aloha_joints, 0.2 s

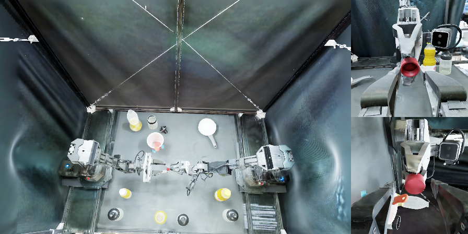R joints 1 1 42 5 -31 -93, 0 29 199, 1 97 -23, 1 23 97, 50. L joints -1 11 61 0 -82 0, -4 41 197, -1 -98 19, -100 2 1, 28. Camera -221 8 1250, 44 -1 -90, 3 -100 2
[-0.013, 0.185, 1.060, -0.008, -1.436, 0.006, 0.41, 0.020, 0.020, 0.738, 0.092, -0.548, -1.631, 0.75]

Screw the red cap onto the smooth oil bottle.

[-0.013, 0.185, 1.060, -0.008, -1.436, 0.006, 0.00, 0.020, 0.019, 0.739, 0.084, -0.554, -1.628, 0.74]
